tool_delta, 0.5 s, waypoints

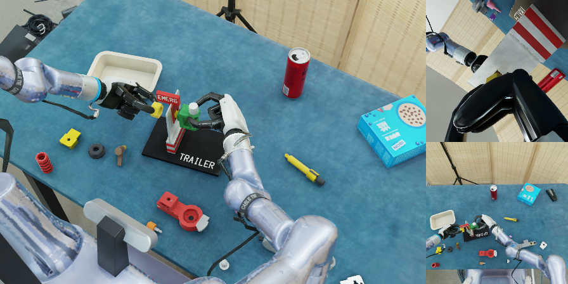R -46 981 729, -94 0 33, 33 3 94, 31, tips -23 93 115, -43 116 139, -31 76 72, -48 78 65, -63 79 55. L -139 1006 758, 95 0 -32, 24 65 72, 32, tips 10 93 116, 31 119 140, 28 79 84, 44 75 72, 59 76 62. Camera 1135, 0 83 55, 100 0 0

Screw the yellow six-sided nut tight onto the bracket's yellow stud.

R500499500501499500469t500500500i500501500 L500500500500500500468t500500500
